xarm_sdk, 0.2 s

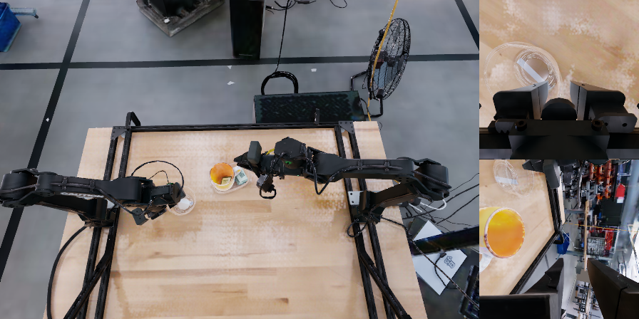R 114 -24 242, 24 91 -35, 8 34 94, 21. L 26 228 53, 10 -18 -98, -49 85 -20, 25. Camera -211 -28 996, 40 0 -91, -2 -100 -1
right.set_servo_cartesian([113.8, -24.0, 241.7, 110.6, 0.5, 165.6])
right.set_gripper_position(228)
left.set_servo_cartesian([26.0, 228.3, 53.1, -168.4, -0.3, -150.1])
left.set_gripper_position(272)

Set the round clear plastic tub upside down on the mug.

right.set_servo_cartesian([113.8, -23.9, 241.8, 110.5, 0.5, 165.6])
right.set_gripper_position(272)
left.set_servo_cartesian([26.2, 227.5, 47.0, -168.6, -0.3, -150.1])
left.set_gripper_position(237)
